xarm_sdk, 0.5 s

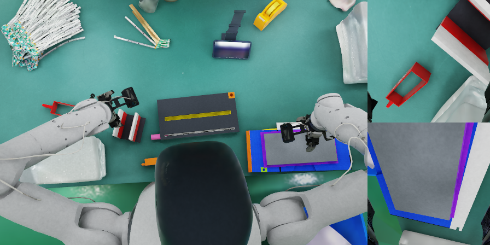R 251 -470 108, -23 0 -97, 97 0 -23, 121. L 390 268 165, 30 -7 -95, -90 -34 -26, 121. Camera 147 17 1279, 16 -1 -99, -6 -100 0
right.set_servo_cartesian([250.7, -469.5, 107.7, -166.8, 0.0, 90.0])
right.set_gripper_position(850)
left.set_servo_cartesian([390.2, 268.3, 165.1, -164.8, -9.5, -71.9])
left.set_gripper_position(850)

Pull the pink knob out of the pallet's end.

right.set_servo_cartesian([250.7, -469.5, 107.7, -166.8, 0.0, 90.1])
left.set_servo_cartesian([345.2, 188.0, 125.0, -173.4, -4.0, -81.3])
